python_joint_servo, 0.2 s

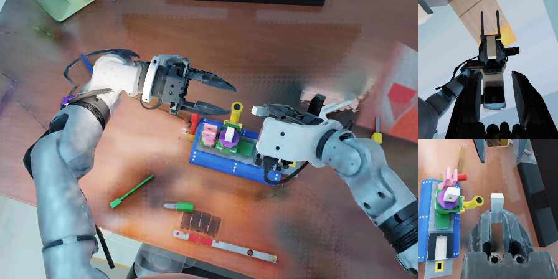R joints -73 -64 71 -7 45 9 29, 333 -25 193, 36 74 -57, 87 -5 49, 12. L joints -83 45 -131 44 61 68 76, 332 42 208, 1 -100 -8, 86 -4 50, 32. Camera 97 3 961, 22 6 -97, 26 -96 0
right.servo_j([-1.272, -1.108, 1.234, -0.128, 0.778, 0.157, 0.506])
right.gripper.move(0.012)
left.servo_j([-1.454, 0.777, -2.286, 0.761, 1.057, 1.188, 1.322])
left.gripper.move(0.032)

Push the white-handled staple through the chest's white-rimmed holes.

right.gripper.move(0.000)
left.servo_j([-1.450, 0.822, -2.257, 0.740, 1.054, 1.182, 1.379])
